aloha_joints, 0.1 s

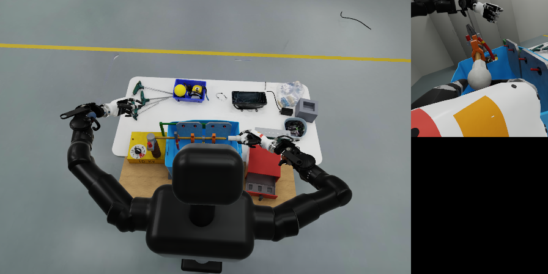R joints 52 -53 12 86 -23 9 5, 423 -146 250, -2 100 0, 94 2 -35, 29, tips -40 126 185, -43 176 203, -47 126 145, -65 132 133, -87 137 128. L joints -75 48 5 -35 -10 -46 17, 532 320 336, 26 -97 0, 82 22 -53, 30, tips 36 105 197, 39 171 208, 41 119 149, 61 124 139, 84 127 136. Camera -169 -10 1284, 50 2 -87, 6 -100 2
[-1.301, 0.840, 0.094, -0.617, -0.182, -0.804, 0.293, 0.30, 0.036, 0.105, 0.197, 0.039, 0.171, 0.208, 0.041, 0.119, 0.149, 0.061, 0.124, 0.139, 0.084, 0.127, 0.136, 0.909, -0.920, 0.211, 1.499, -0.396, 0.148, 0.082, 0.30, -0.040, 0.126, 0.185, -0.043, 0.176, 0.203, -0.047, 0.126, 0.145, -0.065, 0.132, 0.133, -0.087, 0.137, 0.128]

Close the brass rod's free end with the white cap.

[-1.301, 0.840, 0.094, -0.617, -0.182, -0.804, 0.293, 0.36, 0.036, 0.105, 0.197, 0.039, 0.170, 0.208, 0.041, 0.119, 0.149, 0.061, 0.124, 0.139, 0.084, 0.127, 0.136, 0.911, -0.907, 0.212, 1.512, -0.393, 0.126, 0.070, 0.00, -0.040, 0.126, 0.185, -0.043, 0.176, 0.203, -0.047, 0.126, 0.145, -0.065, 0.132, 0.133, -0.087, 0.137, 0.128]
